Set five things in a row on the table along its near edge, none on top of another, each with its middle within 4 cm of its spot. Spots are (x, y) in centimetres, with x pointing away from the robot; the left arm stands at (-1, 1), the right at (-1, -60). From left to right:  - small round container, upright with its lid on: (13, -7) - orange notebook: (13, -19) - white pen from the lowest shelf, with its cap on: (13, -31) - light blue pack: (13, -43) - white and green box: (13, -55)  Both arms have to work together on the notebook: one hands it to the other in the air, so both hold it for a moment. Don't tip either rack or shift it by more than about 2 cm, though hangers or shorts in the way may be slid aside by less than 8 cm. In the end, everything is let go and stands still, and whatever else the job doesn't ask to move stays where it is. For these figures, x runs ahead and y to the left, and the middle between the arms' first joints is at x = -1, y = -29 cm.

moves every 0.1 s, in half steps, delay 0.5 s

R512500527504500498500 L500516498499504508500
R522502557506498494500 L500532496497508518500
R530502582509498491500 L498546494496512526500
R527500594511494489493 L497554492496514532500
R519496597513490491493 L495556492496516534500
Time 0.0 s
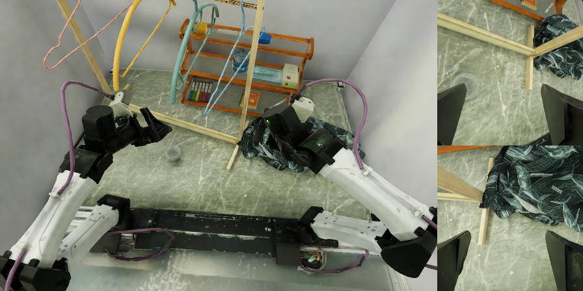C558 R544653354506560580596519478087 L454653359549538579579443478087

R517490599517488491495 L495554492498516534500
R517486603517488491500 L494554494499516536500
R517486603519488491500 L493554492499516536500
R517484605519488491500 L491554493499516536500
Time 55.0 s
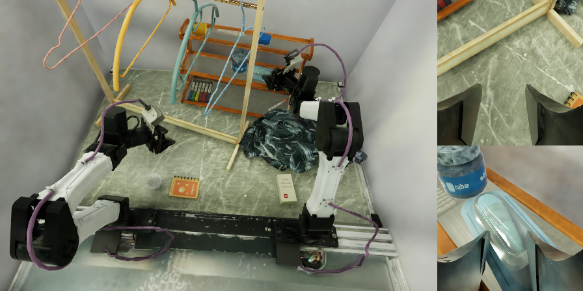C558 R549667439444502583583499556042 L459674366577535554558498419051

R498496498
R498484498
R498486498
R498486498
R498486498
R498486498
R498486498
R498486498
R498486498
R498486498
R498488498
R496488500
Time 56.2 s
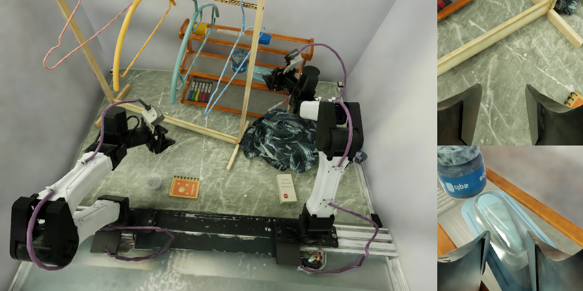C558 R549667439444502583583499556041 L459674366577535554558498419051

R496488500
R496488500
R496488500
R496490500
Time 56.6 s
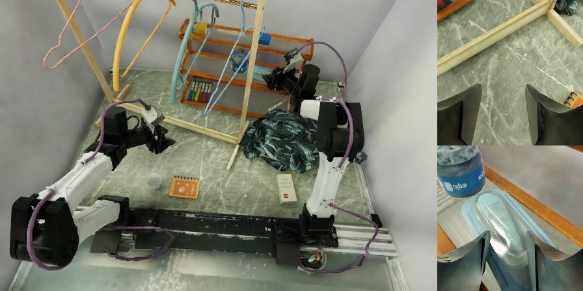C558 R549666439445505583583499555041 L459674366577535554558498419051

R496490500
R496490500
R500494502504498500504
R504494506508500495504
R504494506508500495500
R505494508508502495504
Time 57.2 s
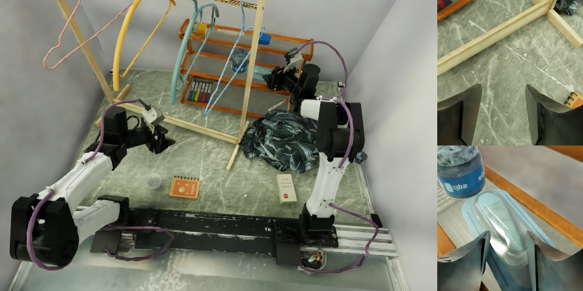C558 R549666438444505583583501556040 L459674366577535554558498419051

R507494508508502495500
R506494506508502495504
R504494506508502495500
R504494506508502495504
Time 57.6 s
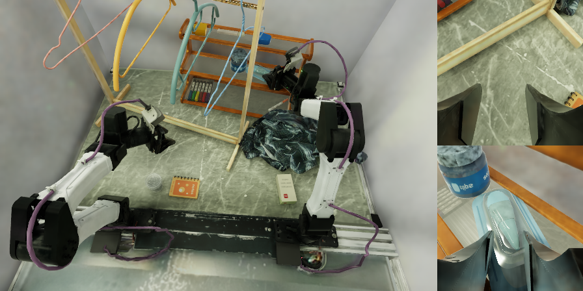C558 R548666438443505582582504557032 L459674366577535554558498419051

R504496498508502495500 L527508512500508498491
R501494486506502498500 L552514526502516496491
R496496476506502498500 L575516541506522494494
R496496476 L565500538509518491500
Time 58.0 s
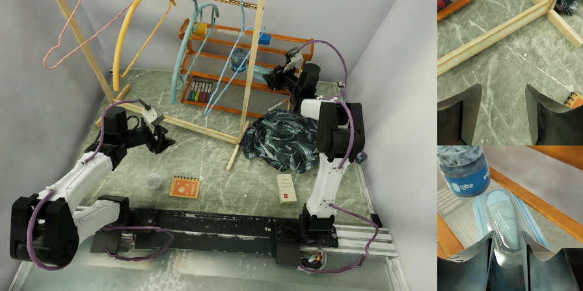C558 R548666438443505582582504557029 L459674366577535554558498419051

R500488470 L567482543517518489493
R504480468502502500504 L572474551519518487492
R505472464 L586482554517524485494
R506472470 L571488539513522487500
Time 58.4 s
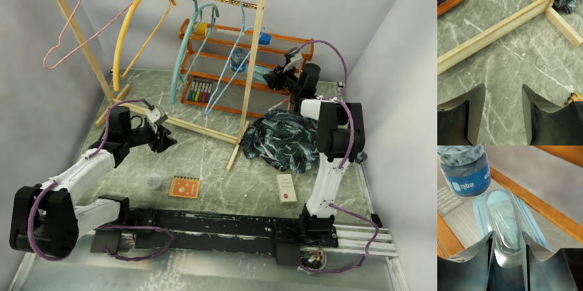C558 R548666437443505582582502557028 L462678367579537549555495416042

R505466460502502500504 L571486539513518487495
R506468449 L575480541513518485495
R508470439 L588482548513520485500
R508474449 L571486535509516487500
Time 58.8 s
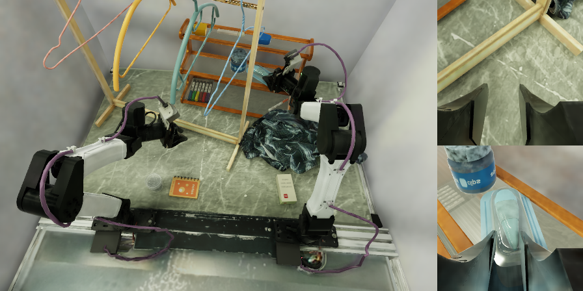C558 R547665435442504581582501558025 L472681373583535542547496412035

R510482443498506500500 L567486537509512487500
R511494431494508500500 L569484541509508487500
R514502417492510501504 L582486552509508487500
R513496435496510500500 L567490539505506490500
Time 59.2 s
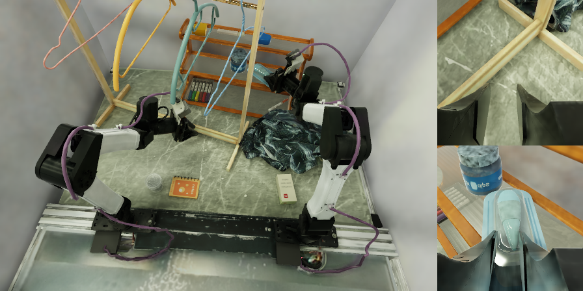C558 R547661430442503582582500558024 L481683380588531536539496408030

R521494432498518500500 L563492542505504492500
R529506428496526498500 L562490548505500492500
R536516411492532499500 L574492559505498492500
R527508432496526498500 L561498544504498494500
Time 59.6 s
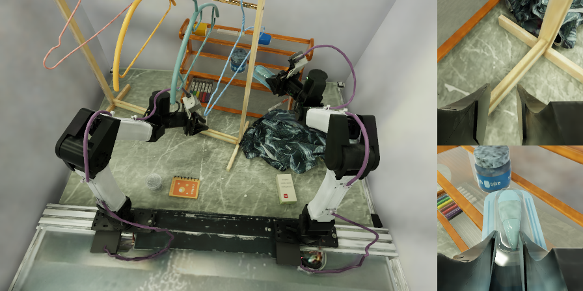C558 R548658422443503582582500557023 L491684387591527532534498406030

R531504434496528500500 L559500544502496494500
R535514431494532500500 L560500550501496492500
R540528415490538499500 L573498563503496492500
R533524431490530501500 L559500546504496494500
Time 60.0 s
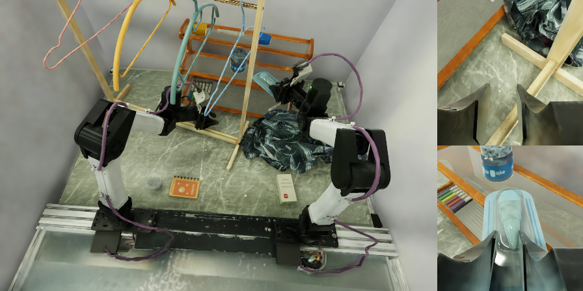C558 R550657411449504586586500551023 L500684395593524529531498405030

R533522431490532501500 L561504542502496494500
R535532427488534501500 L563502542502496494500
R534548409484536501500 L576502557501496492500
R529540430486528501500 L557506538500496494500
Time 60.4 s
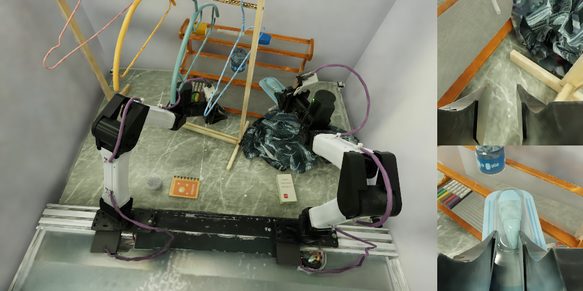C558 R554655401460504592592499540023 L509685403593521529530498405030

R523542432486526501500 L556516524
R517554429482526501500 L557520516
R506572409478526502500 L570520523
R509560429480522501500 L555520514
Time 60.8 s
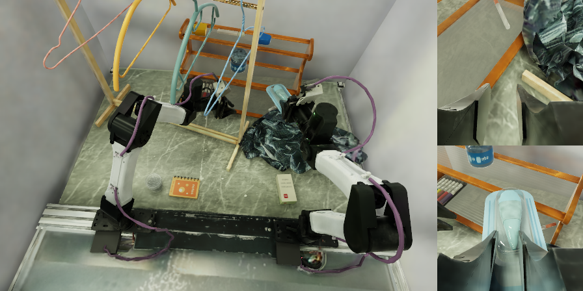C558 R557654390473504596596499528023 L518686411594518530530500405030

R509560435480522501500 L550528504494496500500
R505572435478520502500 L548530503494496500500
R492588420474518500500 L559528506
R497578432478516500500 L548526503
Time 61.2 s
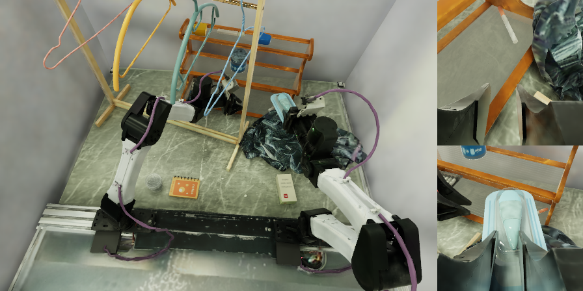C558 R557654379482505598598498519023 L527688416594516530530500405030

R503570436480520499500 L546528497494496500500
R505574435480522499500 L540528499496496500500
R495586424476520498500 L544526505
R504576440480520497500 L536524501
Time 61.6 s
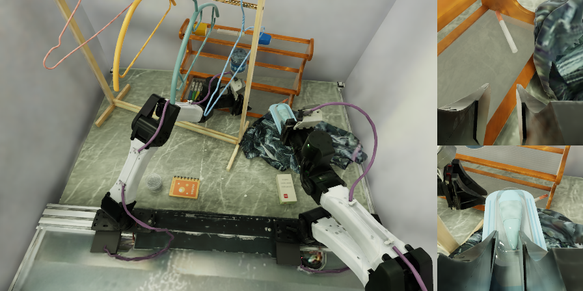C558 R555656368486507599599499514023 L534691418594516530530500405030

R512576445482524495500 L528526498494496500500
R512580445483528493500 L522524496494496500500
R499586432485524493500 L520520501
R506572447489524493500 L516518501
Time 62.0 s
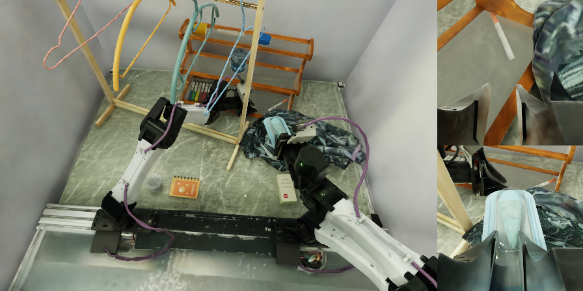C558 R549660357485511598599501515023 L541695419594516529530500405030

R517576457491528493500 L514514497
R517572459496532494500 L512508495
R500574450498526494500 L512502495
R503552462502522496500 L512502495
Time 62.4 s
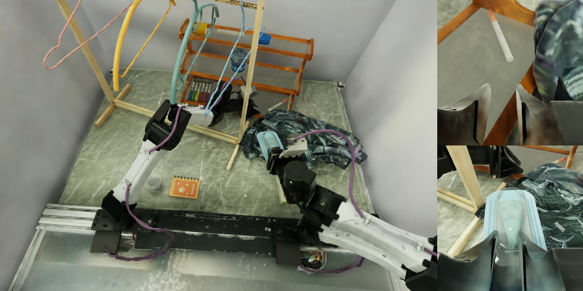C558 R543666347485517597599503515023 L544698419594516530530500405030

R508540469506524504500 L512502495
R508536469509526509500 L508502495
R495538462511520507500
R502552472512516503500
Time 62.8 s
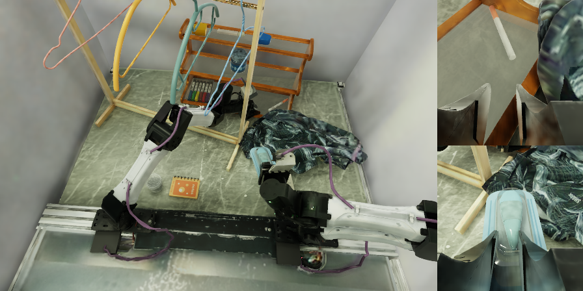C558 R538677338488525596599500512022 L544700420594517530531499405030

R515556485514514505500
R524542500515512509500
R521532509515508507500
R521526511512504503500
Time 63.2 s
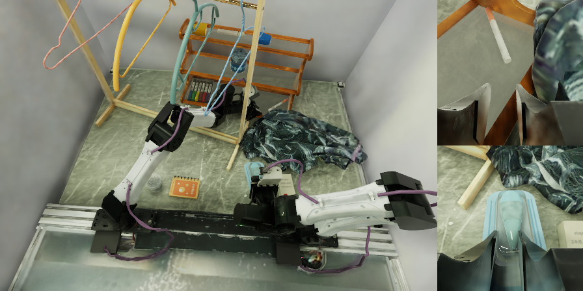C558 R533686330494531595600499507022 L546700419594516530531498405030

R521528511512500499504
R525530510512500495500
R527536508510500493500
R528530506506500494500
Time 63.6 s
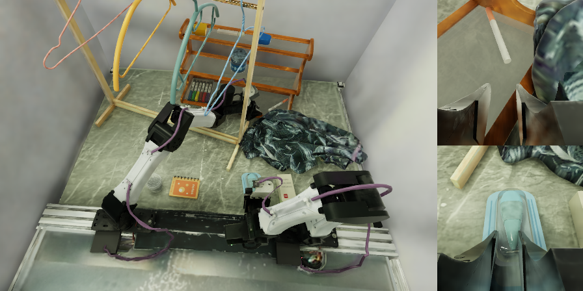C558 R531698326500530595600499501022 L546700419594516531531498405030

R530520504504500494500
R530512502502502494528
R530508502501502492528
R532506504503500490522
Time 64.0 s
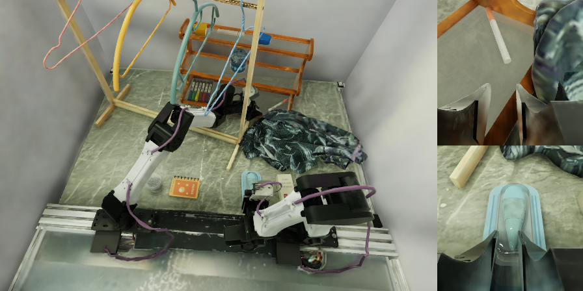C558 R530701327499527596600502500022 L546700419594516531531498405030

R530502504503500488500
R528500504503500488500
R520498503503500492500
R516498503503500492500
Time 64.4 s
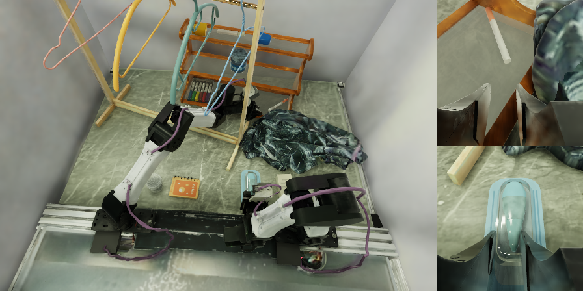C558 R530704327499526597600504500038 L546700419594516531531498405030

R512498503503500492500
R508496501504500494500
R502470504488498497500
R500444504474496500500
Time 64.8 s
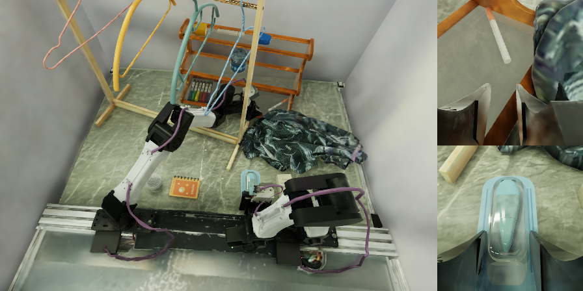C558 R532705327500526596600503499049 L546700419594516531531498405030

R496420506462496501510
R494420504458494497510
R500446500463490483507
R494456496469488480528
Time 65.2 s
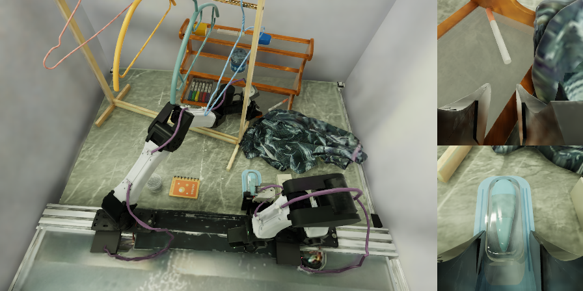C558 R534705327501526597600499499049 L546700419594516531531498405030

R492462495475488484527
R490462497477490490519
R488462497482492497500
R486464499484492499500
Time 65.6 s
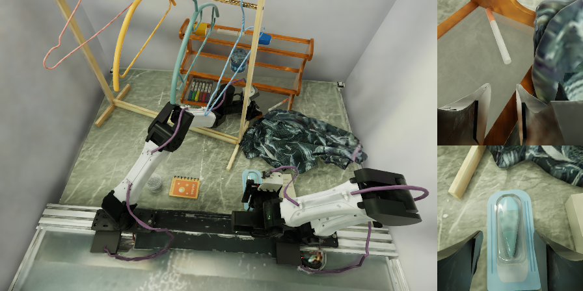C558 R534693329499539592600508498059 L546700419594516531531498405030

R484468499488494503500
R482468499488494505500
R480466501490496507500
R480464501490496507500
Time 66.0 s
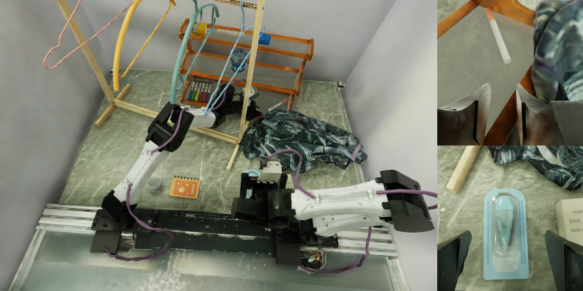C558 R535688329500549587600499501086 L546700419594516531531498405030

R480466503493496509500
R480474501495496508500
R480480501495496510500
R478480502497498510500
